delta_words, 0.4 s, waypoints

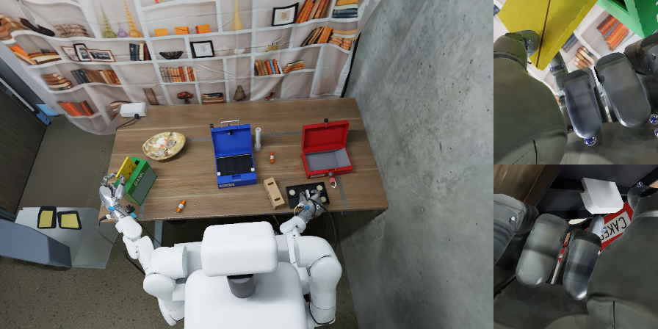R 294 1309 538, -8 75 66, -99 0 -12, 34, tips -56 -138 236, -55 -180 235, -27 -142 136, -6 -143 132, 16 -145 129. L -581 1102 547, 23 19 95, -97 9 22, 6, tips -43 161 221, -43 175 223, -21 153 127, 0 156 123, 20 157 118. Camera 1345, -1 88 47, 100 1 0

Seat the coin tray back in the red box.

R right 1 down 10 away 4 tipaway 0 open 2t500500500i500500500m500500500 L right 0 tipaway 0 close 6t500500500i500500500
